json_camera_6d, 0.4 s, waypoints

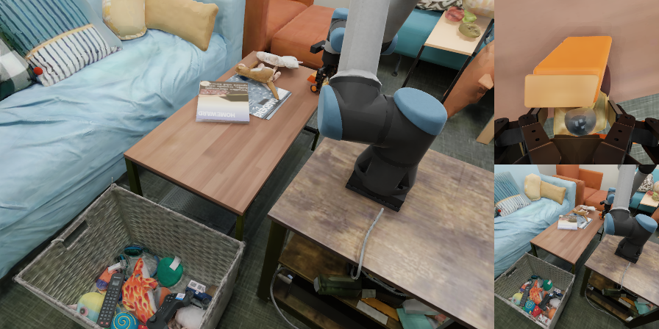R 331 -346 1337, -7 70 71, 68 -49 55, 69. Camera 725, 7 -70 -71
{"arm": {"position": [0.331, -0.346, 1.337], "rotation": [-0.730, -0.521, 0.442, 0.679, -0.485, 0.550], "gripper": 0.069}}

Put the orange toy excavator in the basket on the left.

{"arm": {"position": [0.326, -0.388, 1.273], "rotation": [-0.741, -0.514, 0.432, 0.667, -0.497, 0.555], "gripper": 0.029}}
